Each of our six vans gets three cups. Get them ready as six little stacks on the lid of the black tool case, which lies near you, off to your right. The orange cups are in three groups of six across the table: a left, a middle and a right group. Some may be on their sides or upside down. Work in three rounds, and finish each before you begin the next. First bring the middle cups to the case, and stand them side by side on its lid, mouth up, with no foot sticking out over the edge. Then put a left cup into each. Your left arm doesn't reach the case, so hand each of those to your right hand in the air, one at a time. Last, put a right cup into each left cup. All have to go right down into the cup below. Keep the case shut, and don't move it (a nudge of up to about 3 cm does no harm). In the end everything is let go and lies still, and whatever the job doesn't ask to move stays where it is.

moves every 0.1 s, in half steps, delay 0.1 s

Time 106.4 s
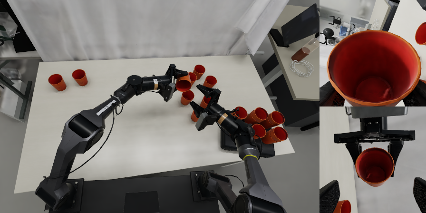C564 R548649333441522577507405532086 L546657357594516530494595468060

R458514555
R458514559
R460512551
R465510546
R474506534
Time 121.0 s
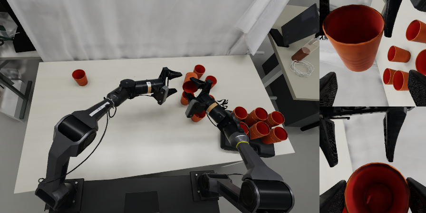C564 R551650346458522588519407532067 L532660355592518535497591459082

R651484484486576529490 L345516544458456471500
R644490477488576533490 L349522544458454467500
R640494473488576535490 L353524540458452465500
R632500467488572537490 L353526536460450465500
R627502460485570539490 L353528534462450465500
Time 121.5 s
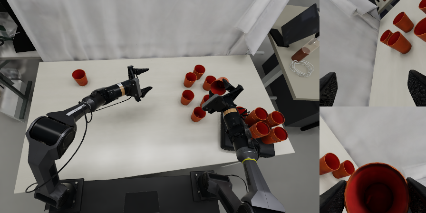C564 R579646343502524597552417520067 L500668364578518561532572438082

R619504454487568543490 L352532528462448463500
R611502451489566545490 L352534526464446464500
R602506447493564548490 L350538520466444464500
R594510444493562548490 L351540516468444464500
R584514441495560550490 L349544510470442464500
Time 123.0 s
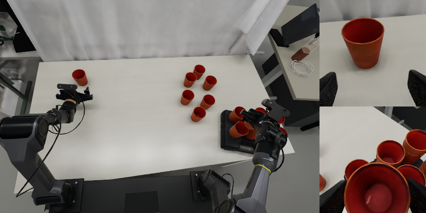C564 R620657314544570556580499439067 L413705369493548588600500507082

R496534498497502508490 L488504525
R498514502 L495498512
R498510502 L495496508
R498508502 L495496508
R498508502 L495496508
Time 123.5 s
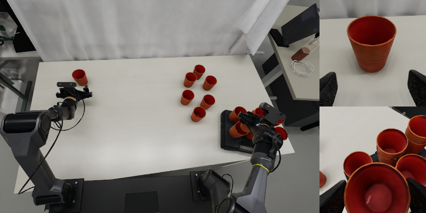C564 R620661314543571556579501438067 L412706371492548587600499509082

R498508500 L498498506
R498506500 L500498504
R498504500
L500496502
L500496502
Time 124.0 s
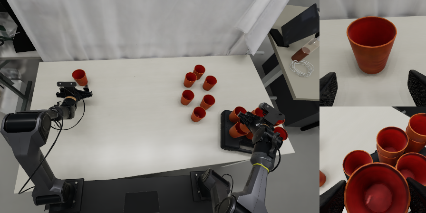C564 R620662313542572555579501438067 L412706372492548588600499509082

hold
R500520500502500502490 L498506526
R500540500504500504490 L497514548
R500556500504500506490 L494522562
R500560500 L494530560
R502552502 L497532550
R502546502 L497532542
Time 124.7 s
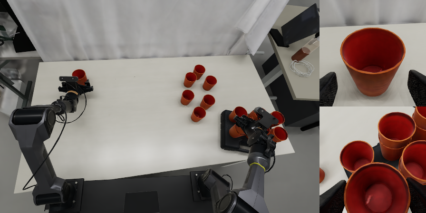C564 R619673313540573556579504439067 L411709384492545589600499509082

R504538502 L498526530
R504534500 L498522524
R502526500 L499514512
R502520500 L500510504
R502512500 L502506498
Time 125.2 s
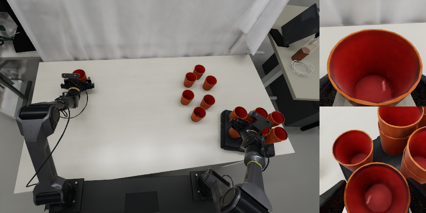C564 R619680314540572556579505439067 L410713389492546589600499509082

R502504500 L502506496
R500504498500500500514 L500506496498500500460
R500504498500500502510 L502506496498502500460
R500504498500500502507 L502504498498500500460
R500504498 L500504498498500500460
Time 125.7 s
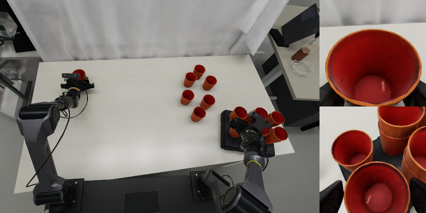C564 R619680314540572557579505439077 L410713389492546589600499509060

L500504498498500500460
L500504498498500500460
R500468498498500498500 L507480486498502500490
R502436500498498496500 L512454477500504502490
R524406508500494472500 L548428469505518508490
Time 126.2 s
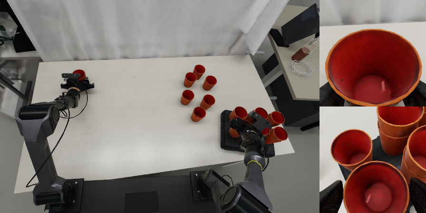C564 R620677314540572556578505438077 L411712387493548587600500509060

R543392517501486448500 L584406472517532515490
R544396527504478434500 L620404476525546522490
R540398537509472428500 L644408479530554524490
R521400547511464429500 L652412480532558526490
R507400553511460429500 L652412480534558528490
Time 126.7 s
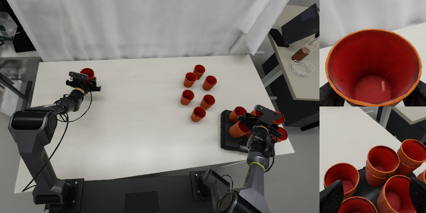C564 R627660319556552564582474450077 L432697381513539591597512481060

R484406553509458430500 L652414478536558528490
R468412554509456430500 L652414474538560529490
R446422555508452434506 L652416470540560529490
R432428554508450436506 L654418468540558527490
R414438550508446440507 L654418468542558527490
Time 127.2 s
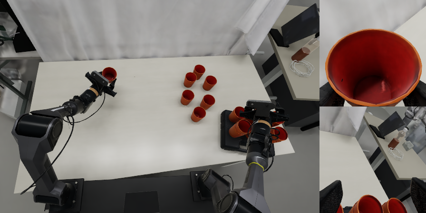C564 R622645329550523583575439472082 L462684377544527586577537449060

R401446546508440444500 L656414470542558525490
R387460539505436448505 L657414466545556523490
R376470532505434452500 L657418462545556523490
R371486517503434456500 L655426458545554523490
R365496507501434460500 L655436456543554523490
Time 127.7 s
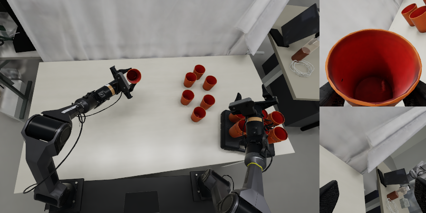C564 R600638337515508599554416498088 L493671371571517569544565438060

R362510493498432464500 L655448456541552523490
R359518483496430466500 L653454456541550523490
R358530469494428470500 L651460454541548523490
R359538457492428471500 L651464454539546523490
R361548455490430475500 L643470455537540520490
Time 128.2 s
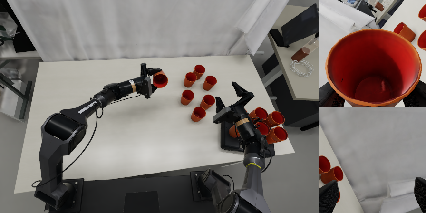C564 R573642333469512594527406521088 L525662363589515544510586450060

R365554457489434477500 L635474457533536518490
R393544487491454485500 L609480465527530514490
R421536517495474492500 L586484472519522511490
R458520523496490496500 L549490483512512507490
R489508519 L523492491504506502490
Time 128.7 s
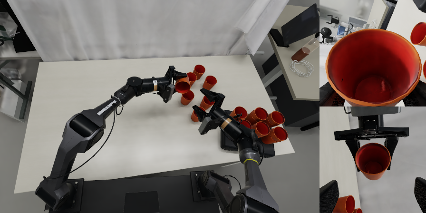C564 R551651330441522578509406533088 L547660356594518528492594467060

R501498512 L506492496
R503494508 L502492498
R503492508 L502490498
R503492508 L502488496
R504494506 L502490498
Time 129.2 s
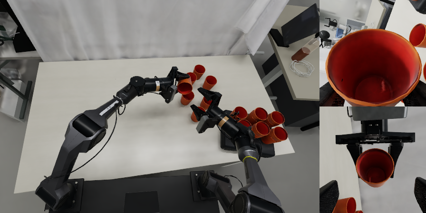C564 R551651331442522578508406532088 L548660356594519527491594468060

R502498504 L502492498
L502492498
L502496496
hold
hold
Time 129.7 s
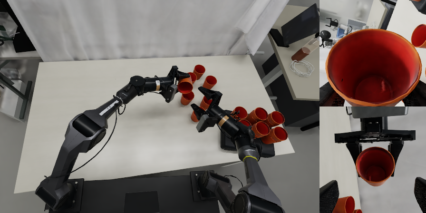C564 R551651332442522579509406532088 L548659356595518527492594468060

R485504521
R467510542
R460514555498500500500
R460516559
R464512552
R469510546
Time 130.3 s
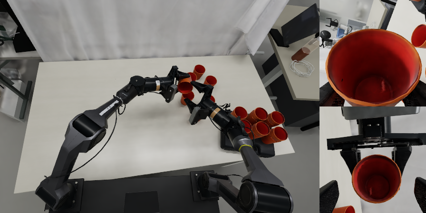C564 R543654341442523578509407535088 L548659356595518527491594468060

R478508535
R482506527
R489502513
R496498506
R498498500502500498460
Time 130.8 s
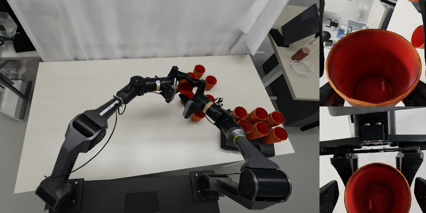C564 R540656347442523578510407535088 L548659356595518527491594468060

R500498500502500498460
R500498500502500498460
R500498500502500498460
R500498500502500498460
R500498498502500498460
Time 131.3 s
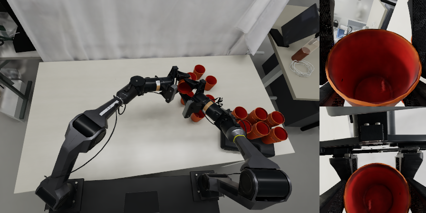C564 R540656347443523578510407535067 L548659356595518527491594468060

R500498498 L500500500500500500524
L500500500500500500524
L500502500500500500519
hold
hold
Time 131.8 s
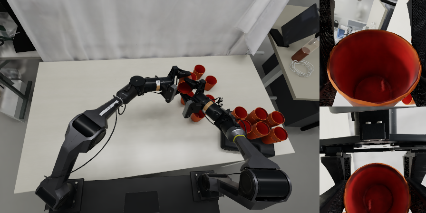C564 R540656347443523579508406534067 L548659356595518527492594468082

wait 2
R529492516496514506490 L470498494500498500500
R560486536493530512490 L441494488498496498500
R603478553491552517490 L401492507493478489500
R636470565491566521490 L369488535487458481500
R658464559488574527490 L354496554480442477500
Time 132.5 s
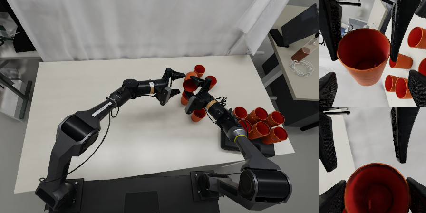C564 R552654353460524588523409535067 L536658354593515534498593463083

R661466547488576529490 L354500558476436474500
R658472529488574533490 L350502550472434474500
R655478514490574535490 L347506540470436476500
R650482498489570539490 L342508524466438476500
R645486488487566539490 L341508511464440474500
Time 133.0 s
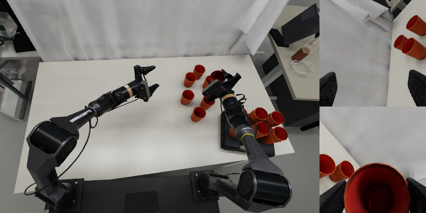C564 R583650360504530595559422522067 L506658361572510568534581452083

R636490475489564543490 L340510491462442473500
R627494466491562546490 L341512479460444473500
R613498457493562548490 L346514462456446473506
R603500451493562550490 L351514448454448471506
R588502444495560552490 L362516429450452467507
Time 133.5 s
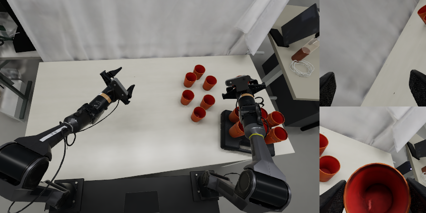C564 R609650353533544583585447495067 L475658355544521587566558453088

R578506439494558554490 L369518417448454464505
R562508438496554558490 L384520402446458462506
R548508437496552560490 L397522393444462462500
R530516440498546560490 L417524386447466460505
R518524443498544558490 L432524383446468462500
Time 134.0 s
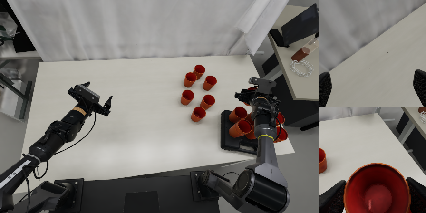C564 R621653341540564565590484461067 L451658334526542587590523462097

R511542461499530542490 L453522399456474469500
R506556476500520526490 L468520416462478473500
R507542490501508510490 L479516451477486486500
R508522499 L485514477486494495500
R510504503 L490510495494498502500
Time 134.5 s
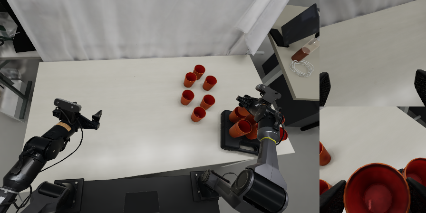C564 R621662335535573559585502448067 L445660319524556580596498472098

R510500505 L492508499
R510500503 L494506500
R510500503 L492506499
R510500503 L494506500
R506502500 L496504502
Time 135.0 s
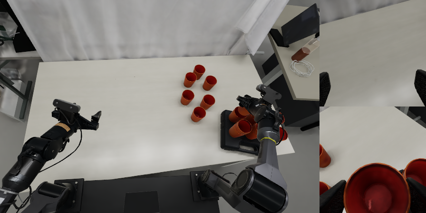C564 R622662335535572560585502447067 L445661318523557579596499473098

hold
hold
hold
hold
R500526502500500502490
R500552502500500506490
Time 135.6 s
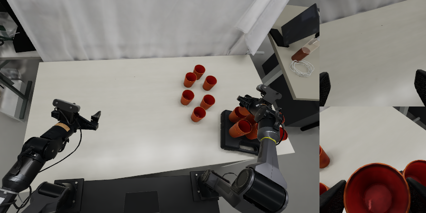C564 R623662335536572560585501448067 L444661319523557579596499473098

R500570502
R500572502
R500562502
R502550504
R502536504
